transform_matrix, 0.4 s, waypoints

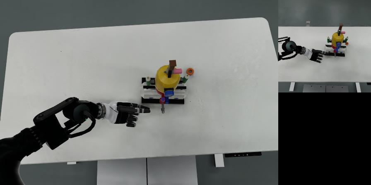R 353 -378 270, 13 82 -56, 98 -19 -5, 0, tips -41 136 183, -46 161 204, -49 122 152, -69 128 142, -89 134 133. L 361 -2 115, 11 -99 6, 36 -2 -93, 57, tips 37 85 198, 40 173 210, 44 111 155, 65 115 148, 87 119 142. Camera 158 27 959, 30 0 -95, 0 -100 0
right matrix: 0.150 0.981 0.127 0.353 0.546 -0.189 0.816 -0.378 0.824 -0.054 -0.564 0.270; gripper: 0.000; thumb: -0.041 0.136 0.183; index: -0.046 0.161 0.204; middle: -0.049 0.122 0.152; ring: -0.069 0.128 0.142; little: -0.089 0.134 0.133
left matrix: -0.926 0.361 0.110 0.361 -0.126 -0.020 -0.992 -0.002 -0.355 -0.933 0.064 0.115; gripper: 0.057; thumb: 0.037 0.085 0.198; index: 0.040 0.173 0.210; middle: 0.044 0.111 0.155; ring: 0.065 0.115 0.148; little: 0.087 0.119 0.142

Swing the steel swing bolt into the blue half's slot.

right matrix: 0.145 0.983 0.117 0.352 0.574 -0.180 0.799 -0.394 0.806 -0.049 -0.590 0.281; index: -0.046 0.160 0.203; middle: -0.049 0.122 0.151
left matrix: -0.959 0.256 0.118 0.361 -0.131 -0.033 -0.991 -0.003 -0.250 -0.966 0.065 0.118; gripper: 0.055
